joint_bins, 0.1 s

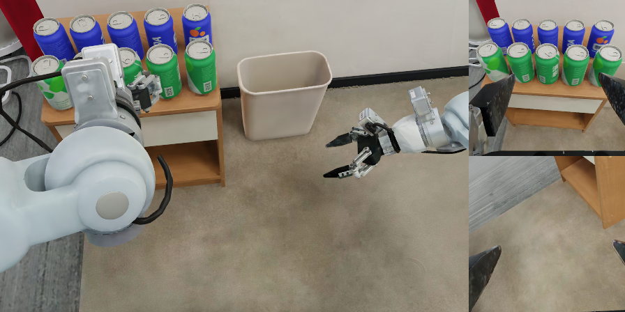R joints 8 22 -57 72 63 -13 -69, 501 -274 398, 14 82 -56, 87 -37 -33, 101. L joints 106 50 -97 -125 -153 -3 -74, 534 100 708, 87 4 -50, 5 -100 0, 77. Camera 86 1 1193, 50 -9 -86, -17 -98 0

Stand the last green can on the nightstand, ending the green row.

done
